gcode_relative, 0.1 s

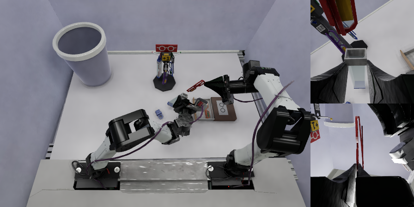R 306 -182 264, 18 90 -39, -98 16 -9, 3. L 320 -97 139, 98 -19 3, -15 -85 -50, 30. Camera -112 42 851, 49 0 -87, -1 -100 0

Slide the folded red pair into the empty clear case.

T1 G91 G1 X0.0 Y0.0 Z0.0 A0.0 B0.0 C0.0 S0.0
T2 G91 G1 X-0.4 Y0.3 Z-0.1 A0.3 B0.1 C0.0 S0.0
